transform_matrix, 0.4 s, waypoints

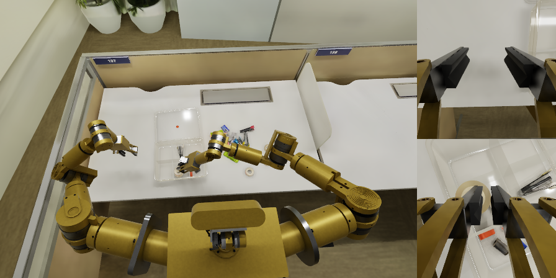R 370 183 86, 20 48 -85, 94 -33 3, 11. L 432 443 152, 13 -1 -99, -1 -100 1, 51. Camera -86 43 1266, 46 -2 -89, -5 -100 -1
right matrix: 0.268 0.943 0.200 0.370 0.812 -0.332 0.479 0.183 0.518 0.034 -0.855 0.086; gripper: 0.011
left matrix: 0.991 -0.010 0.133 0.432 -0.009 -1.000 -0.011 0.443 0.133 0.010 -0.991 0.152; gripper: 0.051

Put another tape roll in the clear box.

right matrix: 0.265 0.943 0.199 0.371 0.818 -0.329 0.472 0.184 0.510 0.038 -0.859 0.060; gripper: 0.000
left matrix: 0.991 -0.011 0.132 0.432 -0.009 -1.000 -0.011 0.443 0.132 0.010 -0.991 0.152; gripper: 0.052
